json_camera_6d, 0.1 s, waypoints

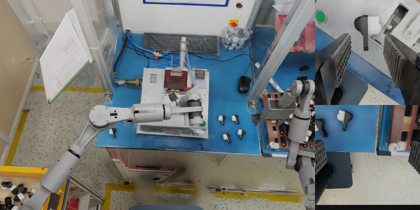R 470 83 1181, 5 44 90, 100 0 -5, 81. L 63 17 1165, -15 12 98, 87 -45 19, 35. Camera 1302, -2 -45 -89
{"right": {"position": [0.470, 0.083, 1.181], "rotation": [0.025, -0.899, 0.436, 0.999, 0.002, -0.053], "gripper": 0.081}, "left": {"position": [0.063, 0.017, 1.165], "rotation": [-0.467, -0.884, 0.038, 0.871, -0.452, 0.192], "gripper": 0.035}}

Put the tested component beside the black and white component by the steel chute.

{"right": {"position": [0.468, 0.082, 1.181], "rotation": [0.026, -0.900, 0.436, 0.999, 0.003, -0.052], "gripper": 0.081}, "left": {"position": [0.062, 0.021, 1.168], "rotation": [-0.477, -0.878, 0.032, 0.864, -0.463, 0.196], "gripper": 0.036}}
